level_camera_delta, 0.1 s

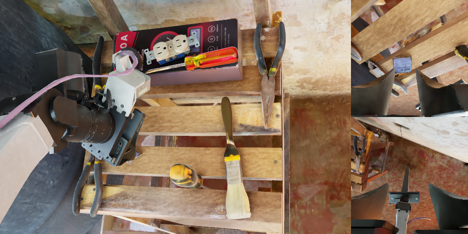R 278 370 351, -12 90 43, 97 1 26, 87. L -293 630 160, 18 97 17, 82 -5 -57, 44. Camera 685, -28 91 30, 96 29 0

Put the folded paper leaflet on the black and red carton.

R500500500500500500500 L492497495502493503499
